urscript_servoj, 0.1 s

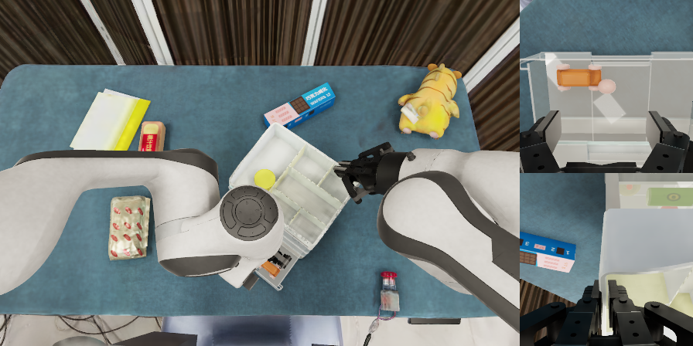R joints 44 -32 -42 -162 27 159 57, 436 -157 242, 35 52 -78, -83 55 0, 5. L joints 70 32 -103 -156 49 139 94, 295 -6 122, 2 -4 -100, 56 83 -2, 66. Camera 192 -17 845, 35 3 -94, 7 -100 -1
servoj([0.7732, -0.5653, -0.7403, -2.8207, 0.4753, 2.7703, 0.9939]) # right
rq_move(240) # right
servoj([1.2283, 0.5587, -1.8046, -2.7223, 0.8591, 2.4268, 1.6438]) # left
rq_move(58) # left

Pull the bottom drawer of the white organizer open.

servoj([0.7735, -0.5713, -0.7435, -2.8274, 0.4777, 2.7726, 0.9900]) # right
rq_move(255) # right
servoj([1.1923, 0.5359, -1.7817, -2.7101, 0.8299, 2.3954, 1.6463]) # left
rq_move(57) # left
